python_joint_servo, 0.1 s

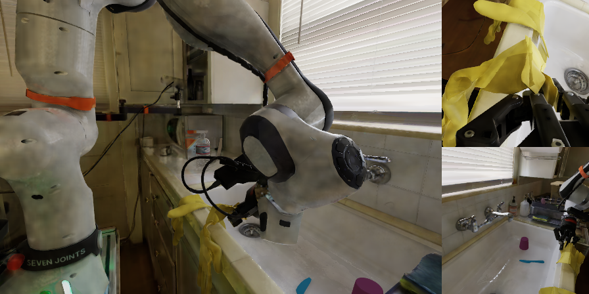R joints -12 8 -21 -140 46 103 3, 370 -43 249, -2 81 -58, 93 23 29, 12. Camera 108 -502 518, 42 89 -19, 91 -42 0
arm.servo_j([-0.214, 0.145, -0.362, -2.439, 0.803, 1.798, 0.061])
arm.gripper.move(0.012)

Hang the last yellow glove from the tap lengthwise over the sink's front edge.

arm.servo_j([-0.215, 0.263, -0.335, -2.358, 0.867, 1.785, 0.011])
arm.gripper.move(0.000)
